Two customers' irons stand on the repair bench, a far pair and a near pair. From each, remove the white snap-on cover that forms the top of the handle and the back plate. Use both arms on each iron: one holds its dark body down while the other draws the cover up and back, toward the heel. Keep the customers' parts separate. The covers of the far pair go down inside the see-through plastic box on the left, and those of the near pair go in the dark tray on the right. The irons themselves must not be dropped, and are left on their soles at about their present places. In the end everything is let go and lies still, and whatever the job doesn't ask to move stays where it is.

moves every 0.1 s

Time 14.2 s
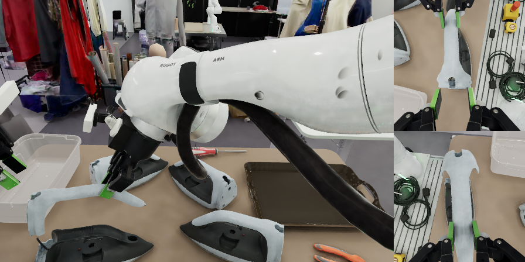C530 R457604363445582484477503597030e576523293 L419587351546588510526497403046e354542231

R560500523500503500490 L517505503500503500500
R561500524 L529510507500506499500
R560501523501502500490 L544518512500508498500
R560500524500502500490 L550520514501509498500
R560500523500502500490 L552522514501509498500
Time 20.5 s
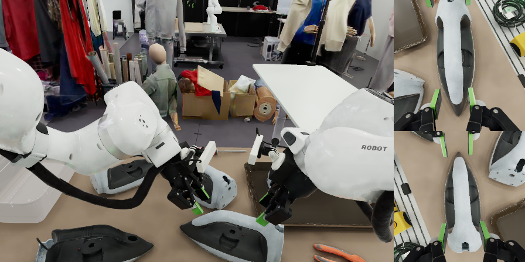C530 R543619362463592516532497595054e614524250 L510626374556582484468503405046e414525291

R490522505 L520527497
R491519505 L519525497
R493512503 L515520498
R495508502 L512518499
R497504502500500501460 L509512500
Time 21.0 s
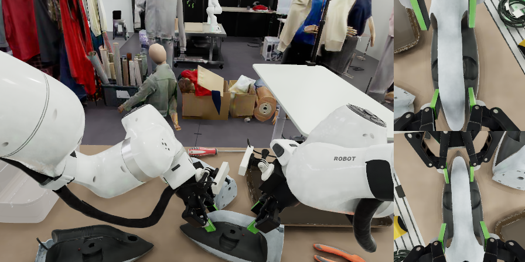C530 R539628364463592516532497595052e611521258 L519639371555582484468503405046e425529293

R498502501500500501460 L507509500
R499501501500500500460 L505506500
R499501500500500500460 L504506500
R499501500500500500466 L503506501
R499501500500500500467 L501506501
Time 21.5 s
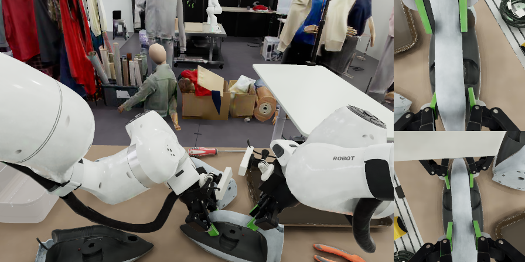C530 R539628364462591516532497595034e611521258 L521641371556582484468503405046e427530294

R499501500500500500467 L500506500
L499509500
L498511500
L498513499
L498513499
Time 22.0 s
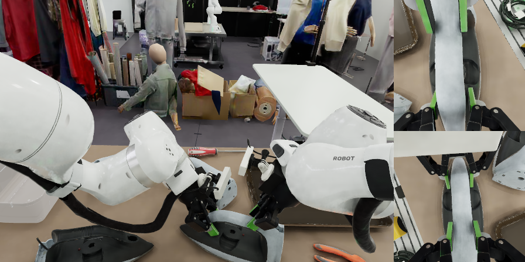C530 R539628364462591516532497595034e611521258 L521641371557581484468503405046e427530294

L497514499
L497514499
L497514499
L497514499
L497514499
L497514499
L497514499
L497514499
L497514499
R500498500 L497514499
R501496500 L497514499
R502495499 L497514499
R503493499 L497514499
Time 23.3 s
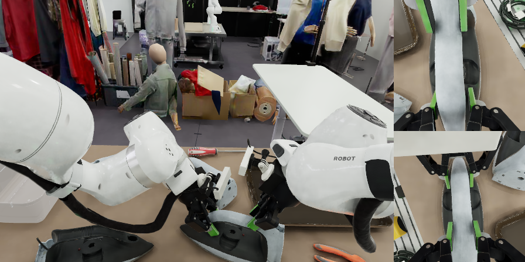C530 R539628364463591516532497595034e611521257 L521641371557580484468504405046e427530294

R505492498 L497514499
R506490498 L496514500
R507487497 L496514500500500503500
R507487497 L496514500500500503500
R505488498 L496514500500500503500
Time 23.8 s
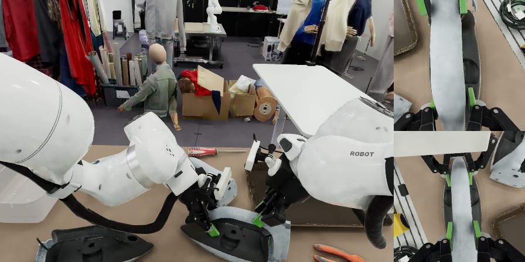C530 R542623363462591516532497595034e613523253 L521641371557580484468504405046e427530294

R503489499 L496514500500500503500
R501494499 L496514500500500503500
R501497500 L496514500500500503500
L496514500500500503500
L496514500500500503500
L496514500500500503500
L496514500500500503500
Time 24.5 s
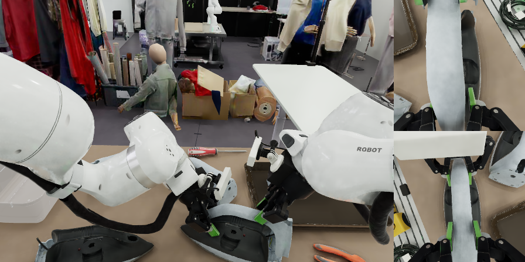C530 R542621363462591516532497595034e614523251 L521641371557580484468504405046e427530294

L496514500500500503500
L496514500500500503500
L496514500500500503500
R501500499 L497511500500500503500
R501499499 L498508501500500503500
R503493498 L495498503
R505488498 L493488504
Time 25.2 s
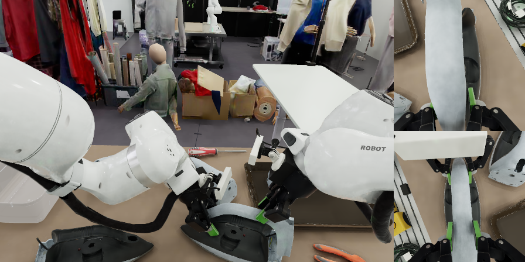C530 R543619363462591516532497595034e614524250 L520641371556582485469503405046e425530294

R509478497 L484470506
R510472496 L476458507
R518469502500498500490 L467457509
R525470508500497500490 L468461510
R537478522499495500490 L476473516500503501500
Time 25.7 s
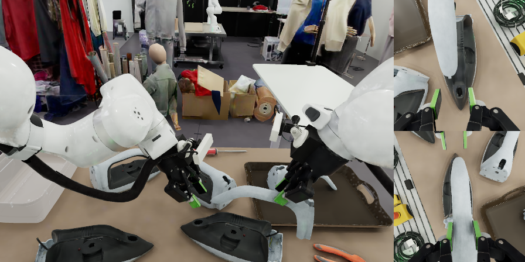C530 R553604365462591515530496595034e617527244 L507620377556581484468504405046e412525292

R543485529499493500490 L481483523500504501500
R550494538498491501490 L487495531501505501500
R552498541498490501490 L492498534501506500500
R553500542498490500490 L493500535501506500500
R551502541499490500490 L492499536501506500500
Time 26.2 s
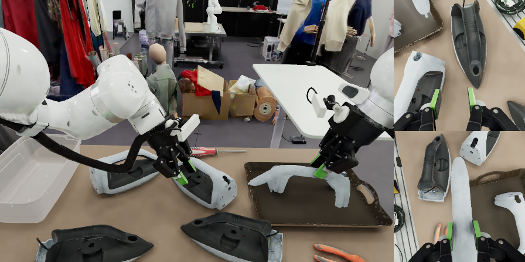C530 R580602384460592507514498599034e614521261 L500617393554582481459506409046e418529299

R548511538499491500490 L492498535501505499500
R545519536499492501490 L492498535501506499500
R538532532499493501490 L492500536501506500500
R534540529499494501490 L493500535501506500500
R525546522499496500490 L493500535501506500500
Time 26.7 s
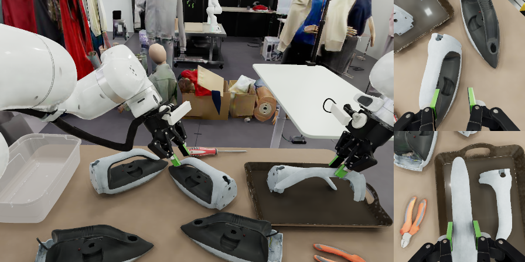C530 R602617399460592500502500600034e607519286 L495617411553582478450510414046e424538313

R519545518 L492501535501506499500
R508538511 L492504535500506499500
R505531507 L492507535500506500500
R501519503 L493510534501506500500
R501512502 L494510532501505500500
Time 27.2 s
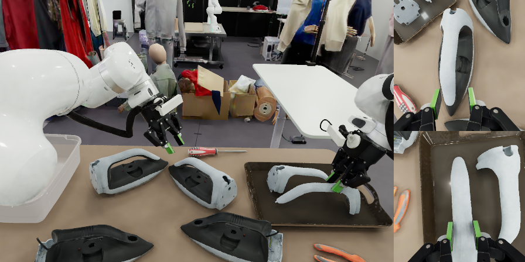C530 R606632403460592500501501600034e601522299 L490620427553581475443512419046e426552328

R500506501501499501521 L496508522500504500500
R500503502501499500521 L498505515
R501503502500500500521 L500501506
R501502502500500500513
R501502501 L501501498
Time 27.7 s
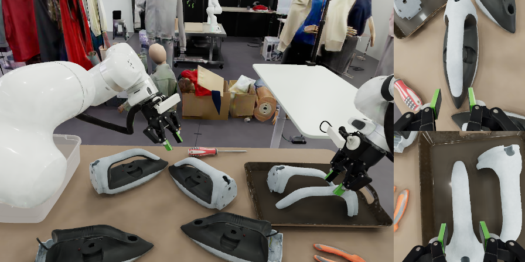C530 R606633403459591500500500600055e600522300 L489622435552581473440513421046e424562336

L501501498
L501501498
L501501498
hold
hold
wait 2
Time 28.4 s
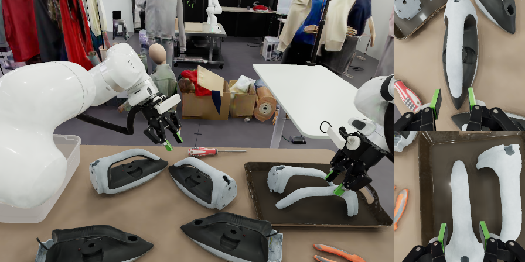C530 R606634403459591500500500600055e600522300 L489622434552581473440512421046e424562336

hold
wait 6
R500492500
R500483500
R494468499500502500500
R488460498500503500500
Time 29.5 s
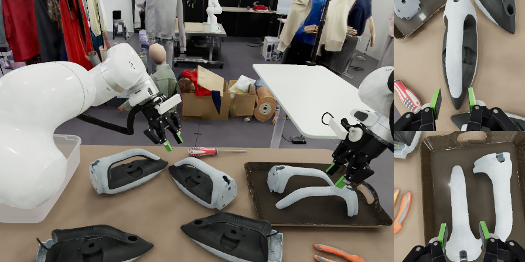C530 R605625404459591501502500600055e602521296 L489622434552581473440512421046e424562336

R468469500500507500500
R454483501500511500500
R440497503501514500500
R436499503501516501500
R435498503502516501500
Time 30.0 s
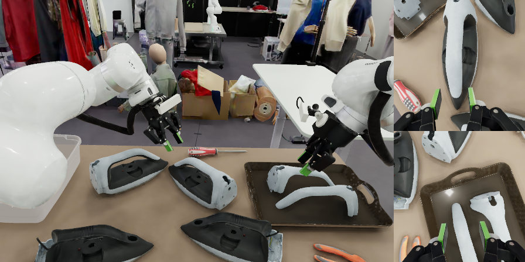C530 R580618406458590510522500598055e605519286 L489622434552581473440512421046e424562336

R435499504502516501500
R435499504502516501500
R435498504501516501500
R435498504501516500500
R435500505502516500500
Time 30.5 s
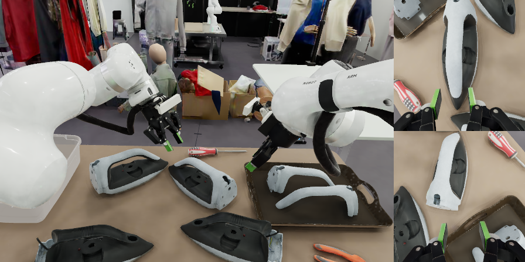C530 R545617407461589523550499587055e599519286 L489622434552581473440512421046e424562336

R439500506502516500500
R442499506502515500500
R460498505501510499500
R474499503501506499500
R493498502501504500500
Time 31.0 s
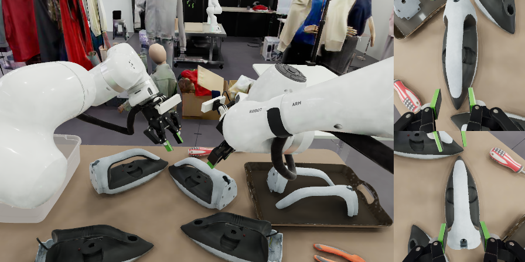C530 R519617409468588534568497573055e590520291 L489622434552581473440512421046e424562336

R498498501
hold
hold
hold
hold
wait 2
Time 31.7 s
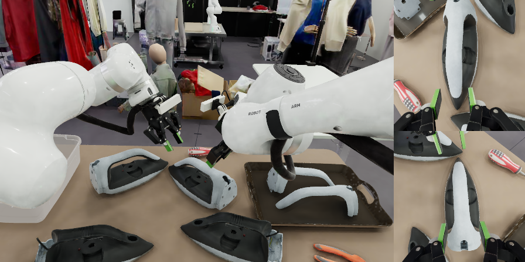C530 R518617410468588535568496573055e589520291 L489622434552581473440512421046e424562336

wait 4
R498503501 L503505499
R497507502 L507510497
R494516507 L514520495500501500500
R491522510 L519526493
R490521511 L519529493
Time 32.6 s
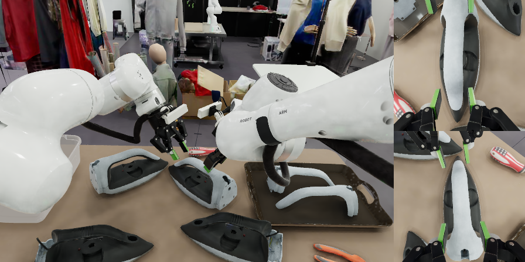C530 R516624412468588535569496573055e586521295 L495630431551581472439511422046e427563335

R491517509 L517527493
R495510505 L512520494
R496506504 L510516496
R497502502500499500460 L507511497
R498501502500499500460 L506509498
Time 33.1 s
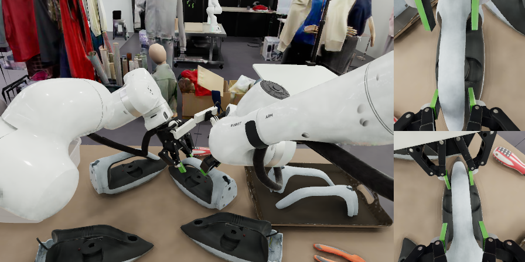C530 R514628413468588535568496573046e583523298 L500639428551581472439511422046e430564334

R499501501499500500460 L504506499
R499501501499500501460 L503506500
R499501501500500500467 L501506500
R499501501500500500467 L500507500
R499501501500500500467 L500509499
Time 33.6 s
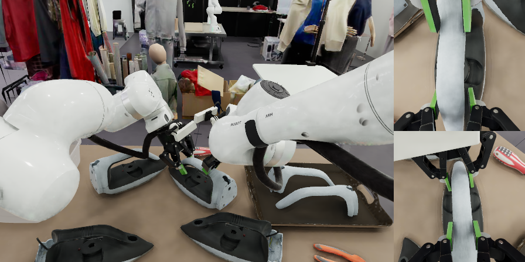C530 R515628413468588534568496573033e583523298 L501640428551581472439512421046e431564333

L499511499
L499512499
L499513499
L499513499
L499513499
L499513499
L499513499
L499513499
L499513499
L499513499
L499513499
R500498500 L499513499
R500496500 L499513499
R501495499 L499513499
R502493498 L499513499
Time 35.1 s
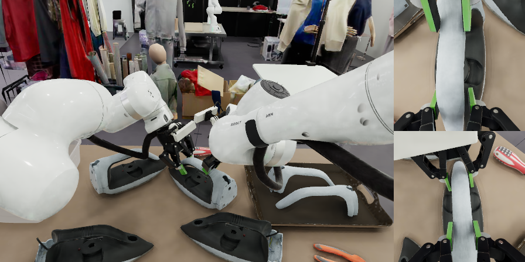C530 R515628413468588534568497573033e583523298 L501640428552581472439512421046e430563333

R504492497 L499513499
R505490496 L499513500
R505487495 L499512501
R505489495 L499512501
R502490497 L499512501
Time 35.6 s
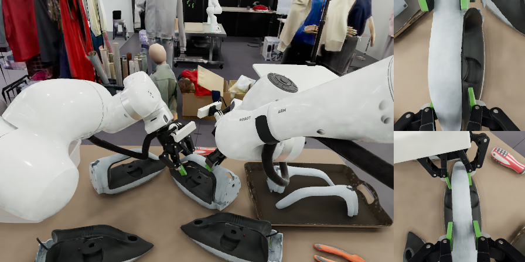C530 R517622411468588534568497573033e586521295 L501641427552581472439512421046e430563333

R501491498 L499512501
R501495500 L499512501
R500499500 L499512501
R500500501 L499512501
L499512501
L499512501
L499512501
L499512501
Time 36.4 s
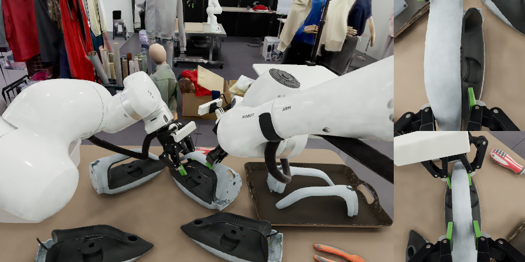C530 R517620411468588534568497573033e587521293 L501641427552581472439512421046e430563333

L499512501
L499512501
L499512501
L499512501
L499512501
L499512501
R501498499 L500509501
R501495499 L501507502
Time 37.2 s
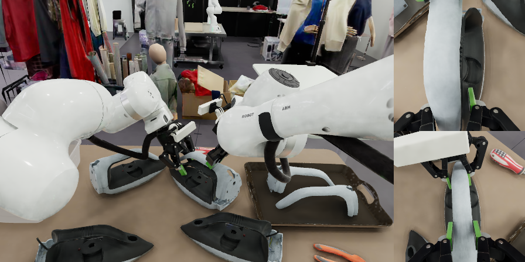C530 R517620411468588534568497573033e588521293 L501641427552581472439512421046e430563333

R503489497 L503497501500501501511
R504483495 L505487500500501501511
R505481494 L508467494500501500508
R506482493 L508455490500502500500
R506483494 L509449486499502501500
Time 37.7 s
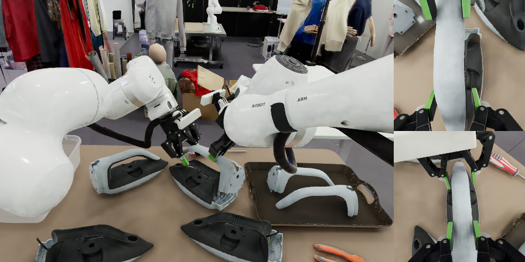C530 R519612409468588534568497573033e591519289 L504626425550581471437511423057e429560331

R505482494 L511452486
R504481495500496500490 L508457487498499502500
R502481496500493500490 L504460487496497503500
R502483497499492500490 L500470490496495503460
R500486498499491500490 L499480493496495502460
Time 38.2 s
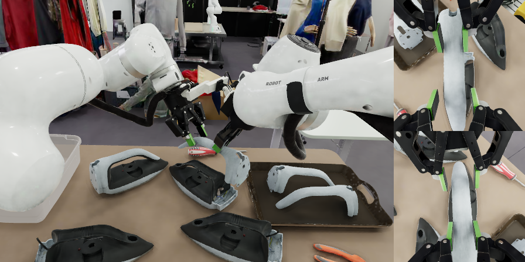C530 R520603407465589531561496579033e595519285 L507605418548582469441505420049e428555329

R499491499500494500490 L499491496497497501460
R499496499 L500496498499499500460
L500500501500499500465
L500501501500499500470
L501500501500499500470
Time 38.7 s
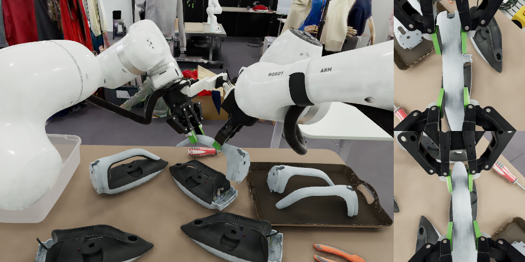C530 R520601408464589529558496581033e595519285 L507604417548582468442502419031e428554328

L501500501500499500470
R500500499500499500526
R500500499500499500526
R503494497500499500526
R505487496499500501518
